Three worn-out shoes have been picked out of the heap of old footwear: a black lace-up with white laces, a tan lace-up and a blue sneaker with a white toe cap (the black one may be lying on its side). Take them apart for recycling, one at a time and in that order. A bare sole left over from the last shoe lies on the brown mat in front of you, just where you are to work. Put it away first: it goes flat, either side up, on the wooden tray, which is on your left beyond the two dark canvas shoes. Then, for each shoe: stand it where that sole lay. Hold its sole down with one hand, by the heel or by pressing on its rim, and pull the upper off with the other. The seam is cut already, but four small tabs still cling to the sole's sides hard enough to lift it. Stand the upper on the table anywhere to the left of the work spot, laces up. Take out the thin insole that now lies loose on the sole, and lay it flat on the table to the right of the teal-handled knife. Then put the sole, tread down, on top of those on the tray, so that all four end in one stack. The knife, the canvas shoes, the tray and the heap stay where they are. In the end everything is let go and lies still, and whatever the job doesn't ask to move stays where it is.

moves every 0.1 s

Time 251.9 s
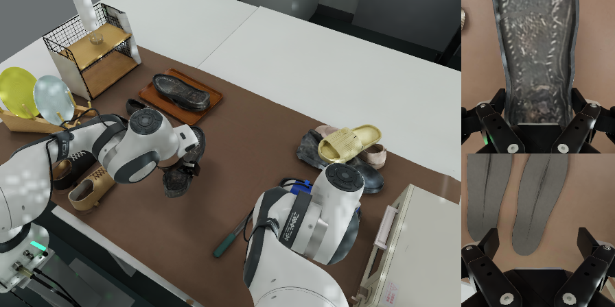C553 R549713336497600505599504484087e501601234 L460718396507596525597499477083e364626307

R507497518501488500500 L506496535499490500490
R507497517501487500500 L507496535498490500490
R507497518501486500500 L507496537498489500490
R508496519501484500500 L507495544499486500490
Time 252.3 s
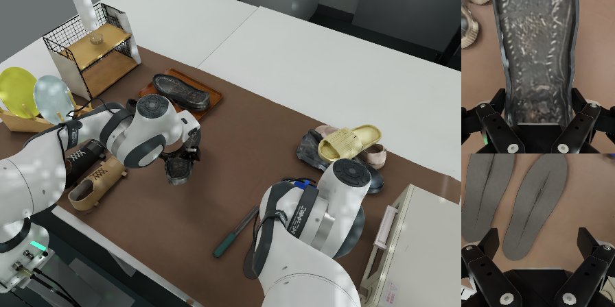C553 R552713340496600507600504498087e504600237 L459718406504597525599499490083e371627312

R506497516501488500500 L507495536499490500490
R506498517501488501500 L507494538499490500490e525502525
R506498518501486501500 L507494540499489500490
R507498520501484501500 L507493545498487500490
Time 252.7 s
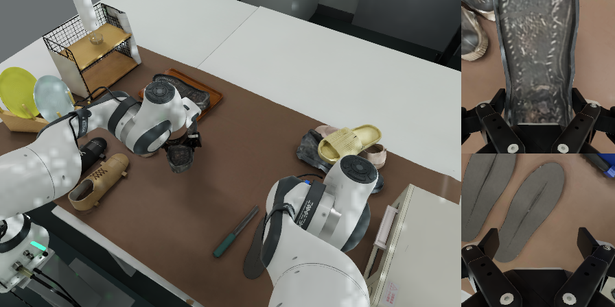C553 R555713343495600508599504512087e507600240 L459717418500597526600499502084e377628317

R504497517501488501500 L508493536498490500490
R505498519501489501500 L508492540498490499490
R506498520501488501500 L508492542499489499490
R508498522501486501500 L508491547499487499490
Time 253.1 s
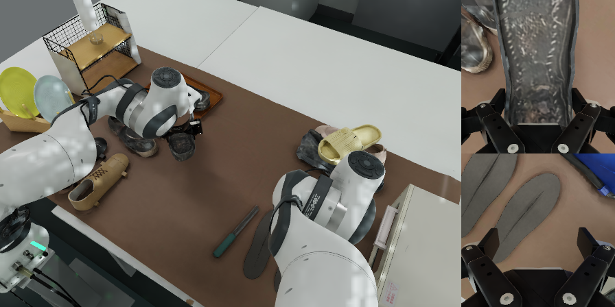C553 R557713346494599509597504524087e509600244 L458717429497597524599499515084e384630323

R506498519501489501500 L508492538499490499490
R508499522501488501500 L508491540499490499490
R510499526501487501500 L508490543499489499490
R513499530501484501500 L508489548499487499490
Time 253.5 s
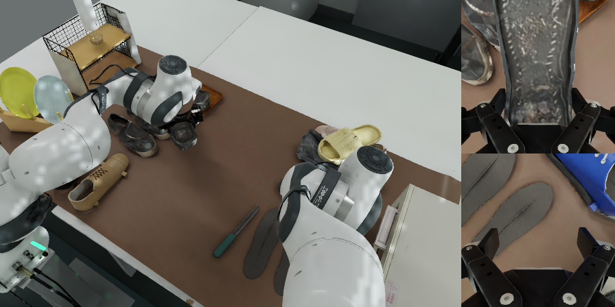C553 R561713351492599510593504536087e511600249 L458717440493597523596500528084e390632330

R510500525501488500500 L509489539499491498490
R510501525500488500500 L509489542499490498490
R510502525501487501500 L510488544499489498490
R511501528501484501500 L510487549499487498490
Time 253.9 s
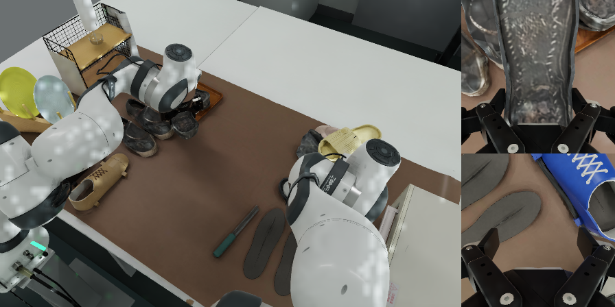C553 R565713357490599511587503548087e514600255 L457717451489597522592501540084e396635339

R508500522501488501500 L511487540500491497490
R508501522500488501500 L510486543500491497490
R507502522500486501500 L511485545500489497490
R507501524501484501500 L511484549499487496490
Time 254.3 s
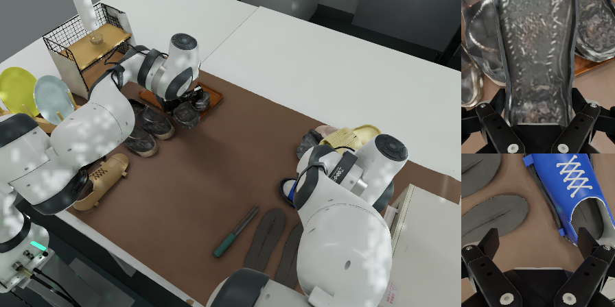C553 R569714362488599512580502560087e516601261 L456717462486597521586502551084e400639348

R505500519500488501500 L512484541499491496490
R505501519499488501500 L512484544499491496490
R505501520499486501500 L513482546499489495490
R506501522500484502500 L514481551499487494490
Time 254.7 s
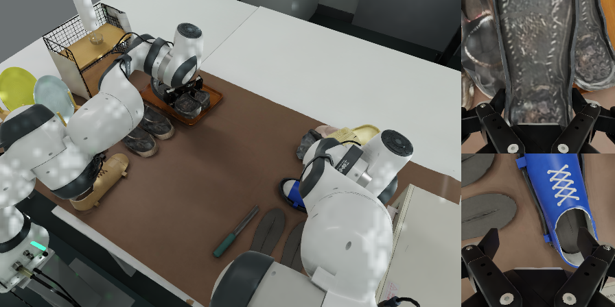C553 R572716366487598513572500570087e518603267 L456717473482597519579503562084e403644360

R504500518500488502500 L515481542500491494490
R505502518499487502500 L515482544500490494490
R505503517499486502500 L515483541500489494490
R505502517500485502500 L516482540500488493490
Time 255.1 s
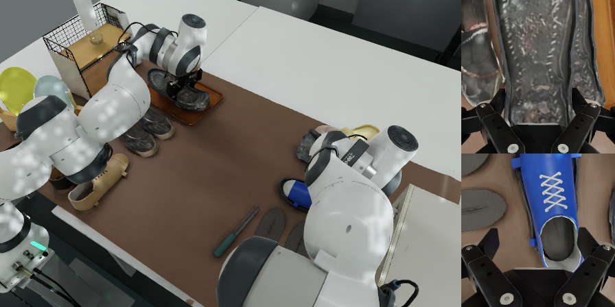C553 R575717370485598512562500579087e520605272 L455717484479596516569503572084e404649372

R504501514500488501500 L516481535500491493490
R503503512499492501500 L516484531500495493490
R501503510498494501500 L516485525500498493490
R499503509498495502500 L517486520500500493490
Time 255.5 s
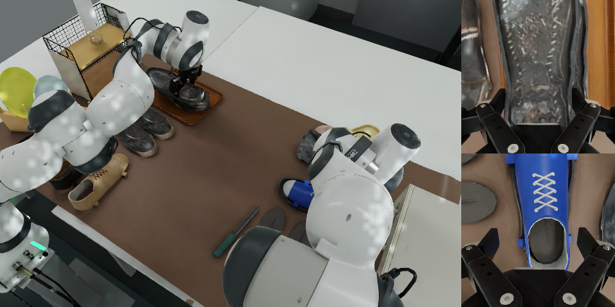C553 R577719373484598512555499584087e522606276 L455721491477596514563504577084e404654382

R498503508498496502500 L516484518500500492490
R498502507499497502500 L516482516500500492490
R498502506499497502500 L515480516500501492490
R497501506499497502500 L514479515500501492490
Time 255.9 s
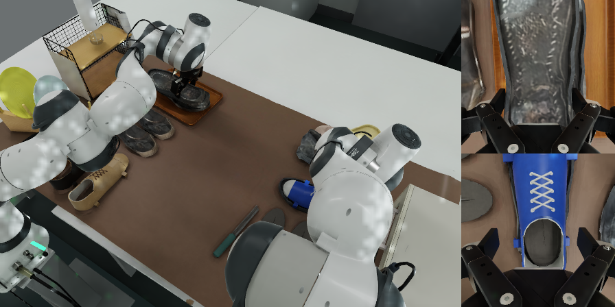C553 R578720374483598512553499585087e522607278 L455724493476596514562504578084e404657385

R497501507499497501500 L514478515500501492490
R497500507 L515477514500501491490
R496500507 L515475512500501491490
R496499506 L515473511500501491490
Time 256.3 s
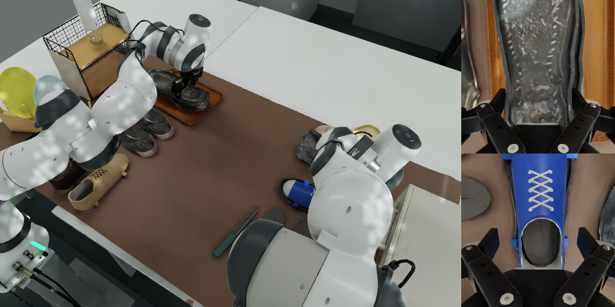C553 R578721374483598511552499586087e523608279 L455726495476596514562504579084e403659387

R495498506 L515472509500501492490
R495497506 L515471508500502492490
R495497506 L515471508500502492490
R495498505 L514471509500502491490
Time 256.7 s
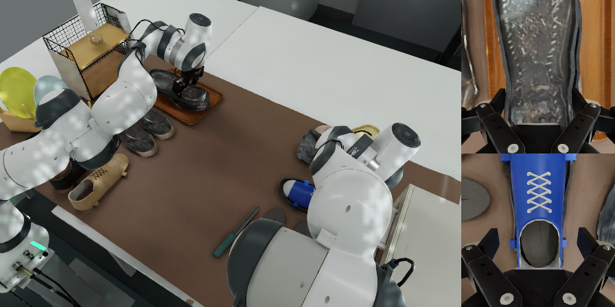C553 R578721375483598511551499586087e523608279 L456725495477596514562504578084e403659388

R496499503 L511473508500501492490
R498500501 L506478505500501494490
L502486501499501497490
L501495498
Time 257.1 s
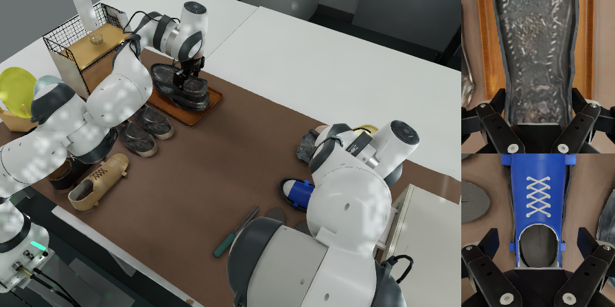C553 R577721376482598510550500586087e523608280 L459717498484598514562499579084e401657391

L501502497
L500506498
L500506499
L499505500
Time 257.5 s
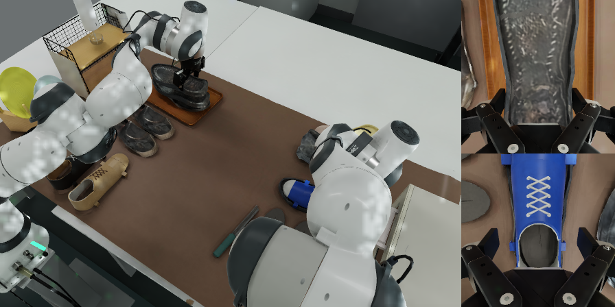C553 R577721376482598510550500586087e523608280 L459718497484598513563500578084e401656391

L499504501
L499503501
L499501501
hold
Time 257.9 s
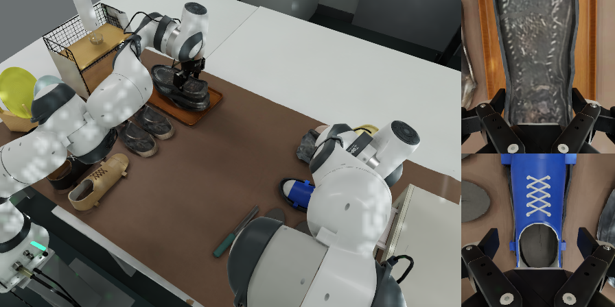C553 R578721376482598510550500586087e523608280 L459719497483598513563500578084e401657391

hold
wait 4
R497510501 L499508501
R495520502 L499516501
R495520502 L499516500
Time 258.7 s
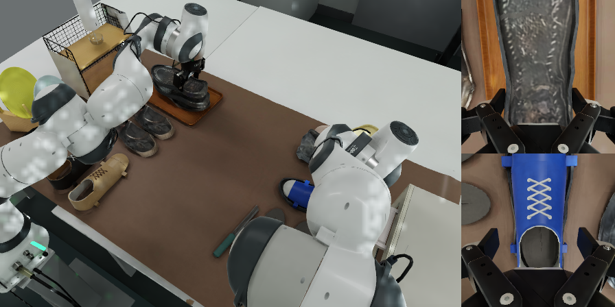C553 R576722376481598510551501586087e523608281 L459720498483598514563500578084e401657391

R496527503 L500521499
R498528503 L501521497
R499527503 L502520497
R500521502 L502515497
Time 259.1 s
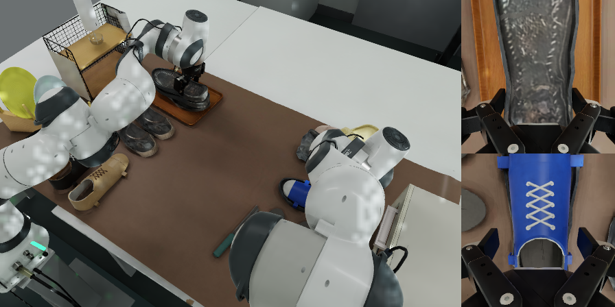C553 R575728377481598509551502586087e524610283 L459724498483597515563500578084e402659390

R500518502 L502510497
R500516502 L502506497
R500515501 L502504497
R500515501 L502503497
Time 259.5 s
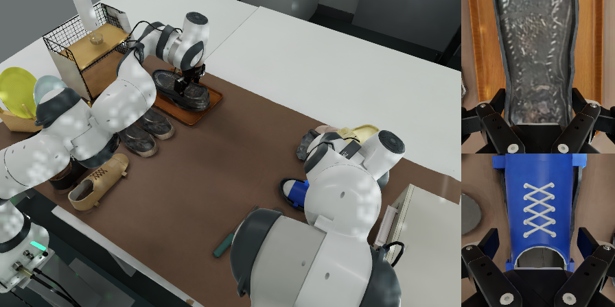C553 R574732377481598509552502585087e524611285 L459726498482597515563500578084e403660390

R501515501 L501503497
R501515501 L501503497
R501514501 L501503497
R501512500 L501502497
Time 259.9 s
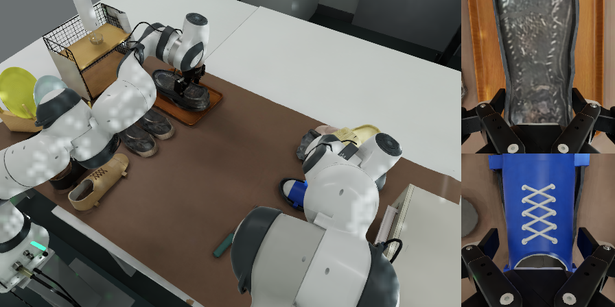C553 R574734378481598509553502585087e524612287 L459727498482597515563500578084e403660389

R502509500502498499500 L502501497
R502507500502498499500 L502501497
R503505499502497499500 L501501497
R503505499502497498500 L501501497
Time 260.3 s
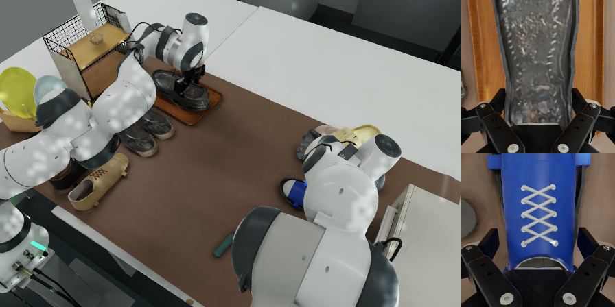C553 R574735378481598509553502585087e525612287 L459727498483597515563499578084e403660389

R503505500502497498500 L501500498
R502505499 L501500498
R500503499 L501500498
L501500498
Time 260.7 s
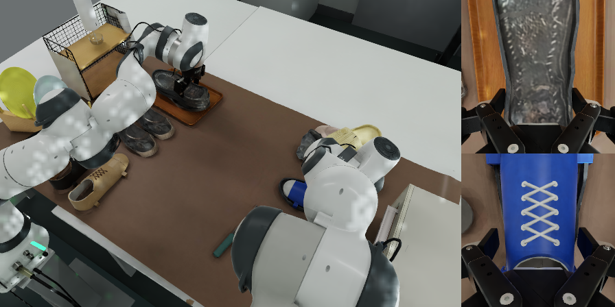C553 R574737377482598510551500586087e525612287 L459727498483598514563499578084e403659389

L501500498
L501500498
L501500498
L501500498
R500499500500500500460 L501500498500500500514
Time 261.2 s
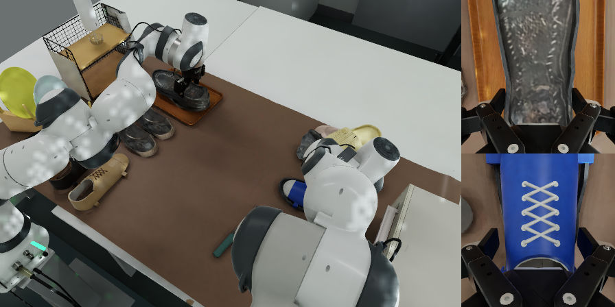C553 R574737377482598511551500586087e525612287 L459727497483598514563499578084e403659389

R500499500500500500460
R500499500500500500460
R499500499499500501460
R499500499499500501460 L496498503
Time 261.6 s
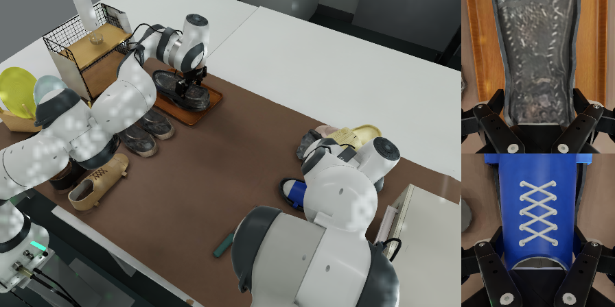C553 R574737378483598511551499586072e525612287 L460728496484598513564500577087e403659388

R499500499499500501460 L494498506
L494498506
L494497506
L495498506
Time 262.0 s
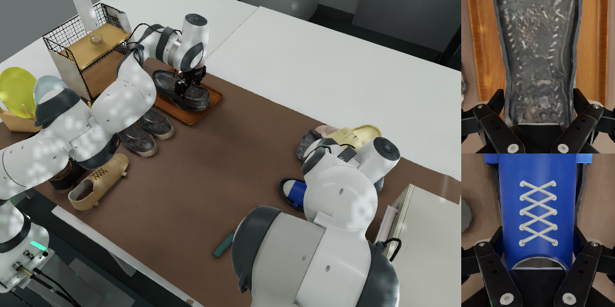C553 R574737378483598511551499586072e525612287 L460727496484598513563500578087e403659388

L497498505
L499499504
L500499503
L500500502
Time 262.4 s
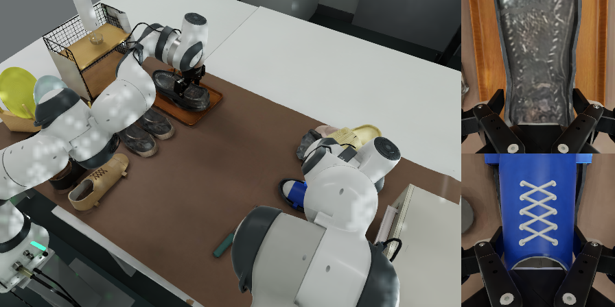C553 R574737377482598510551500586072e525612287 L459727497484598513563500578087e403659388

L500490502
L500480502
L500470500
L499465496
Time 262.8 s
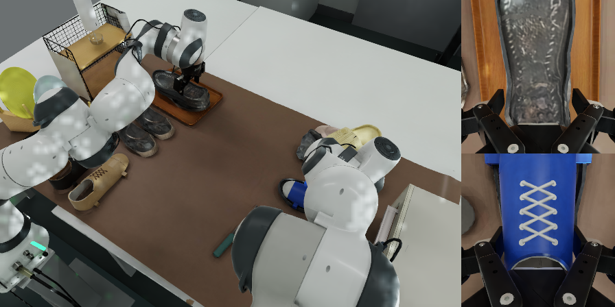C553 R574737377482598510551501586072e525612287 L459722497484598515563498578087e403657388

R501489501 L495461488
R501478501 L490459481
R495463503 L484457468
R491448505501502498490 L479457457
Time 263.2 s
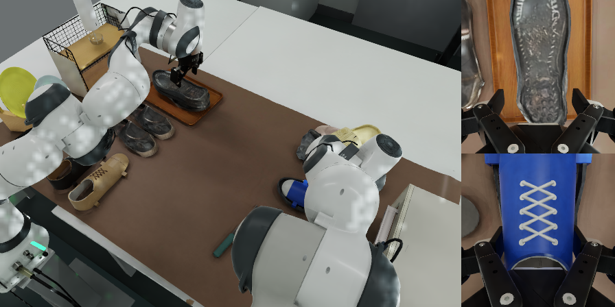C553 R573734378479597509550503586072e524611286 L458710494484597516562497578087e402652385

R484451505501503497490 L482471462
R480460503501504496490 L486486470497501501500
R478473501501503496490 L489499482497501501500
R481484499500503496490 L489505492498501502500
